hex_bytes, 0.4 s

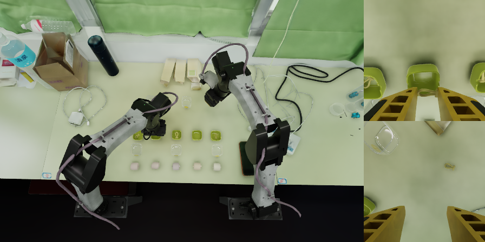R 134 794 378, -13 99 11, 74 2 68, 48. L -122 852 240, 2 100 0, 100 -2 -4, 22. Camera 903, -1 95 32, 100 1 0

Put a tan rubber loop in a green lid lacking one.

90C8CD8DD7C67EE9B381B7FE7FE82C80A8077FBE13
